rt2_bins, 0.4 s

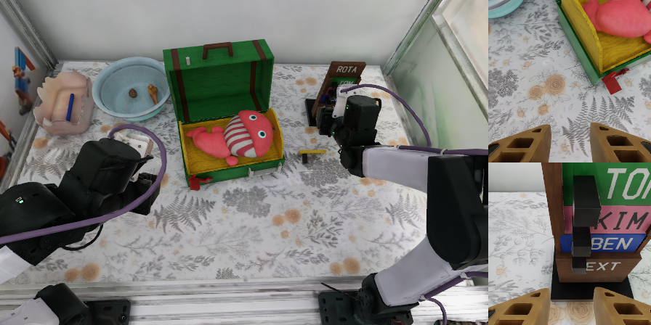R 475 -285 110, 88 -2 -47, -2 -100 0, 29. L 242 164 182, 62 -16 -77, -25 -97 0, 27. Camera -5 1 702, 48 -7 -88, -4 -100 6

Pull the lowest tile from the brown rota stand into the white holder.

0 130 127 130 127 128 128 172 128 128 128 128 128 128 182
